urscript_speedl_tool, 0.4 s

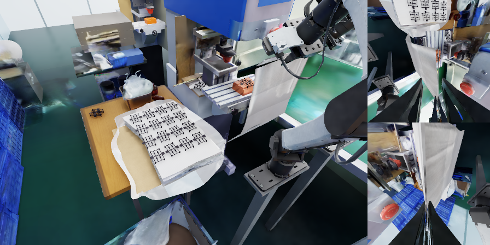R 388 246 627, -52 79 33, 37 56 -74, 7. L 287 228 541, -15 84 53, -36 -54 76, 38. Camera 690, 0 67 74, 100 0 0

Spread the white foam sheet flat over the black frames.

speedl(in_tool([0.000, 0.000, 0.000, 0.00, 0.00, 0.00]), a=5) # right
rq_move(255) # right
speedl(in_tool([-0.006, 0.000, 0.042, -0.01, -0.01, 0.00]), a=5) # left
rq_move(174) # left
